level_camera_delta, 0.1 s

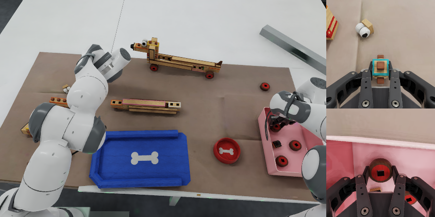R 591 937 460, 0 100 -2, 100 0 2, 52. L -402 941 727, -71 71 6, 8 0 100, 32. Camera 975, 2 86 51, 100 -2 0

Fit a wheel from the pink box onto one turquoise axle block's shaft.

R488443494502502500460 L500476495499511494468
